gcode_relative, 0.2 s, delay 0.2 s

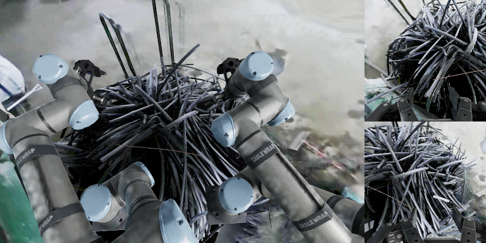R 354 -257 525, 37 1 -93, 27 -96 10, 67. L 368 281 528, 37 6 -93, -33 -92 -19, 68. Camera -129 -45 1164, 52 -3 -86, -5 -100 1

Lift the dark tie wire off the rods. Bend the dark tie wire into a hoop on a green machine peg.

T1 G91 G1 X-2.1 Y4.1 Z-11.1 A-1.0 B0.5 C1.7 S67.6
T2 G91 G1 X-0.4 Y-3.8 Z-11.0 A0.7 B0.9 C-1.8 S67.6
